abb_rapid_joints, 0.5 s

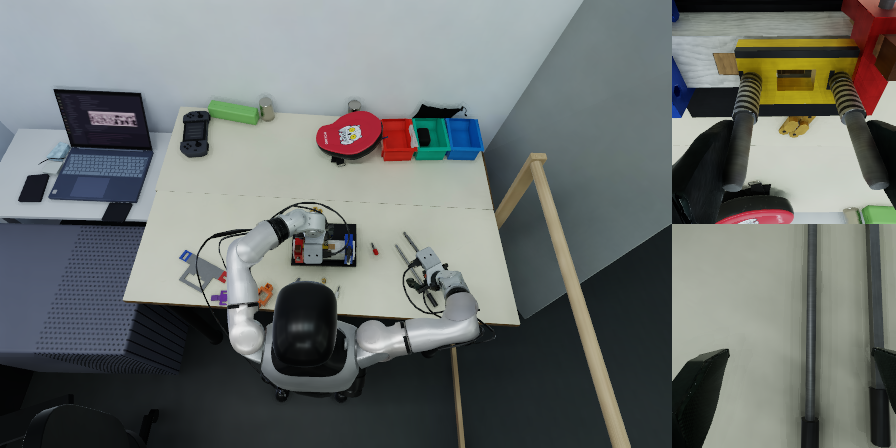R joints -86 -97 128 3 81 8 29, 257 -303 64, 44 28 -85, 51 -86 -2, 81. L joints -109 28 -106 25 1 -34 -62, 337 14 136, 26 1 -97, -2 100 0, 70. Camera -155 -40 1126, 48 0 -88, 3 -100 2
T_ROB_R: MoveAbsJ [-86.0,-96.9,127.8,2.9,81.4,8.0,29.2], vmax, fine, tool0;
T_ROB_R: g_MoveTo 81.0;
T_ROB_L: MoveAbsJ [-109.4,28.3,-106.0,25.2,1.3,-33.5,-62.0], vmax, fine, tool0;
T_ROB_L: g_MoveTo 70.0;

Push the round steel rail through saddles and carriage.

T_ROB_R: MoveAbsJ [-84.1,-95.9,128.9,5.6,81.3,7.6,28.4], vmax, fine, tool0;
T_ROB_R: g_MoveTo 81.5;
T_ROB_L: g_MoveTo 28.9;
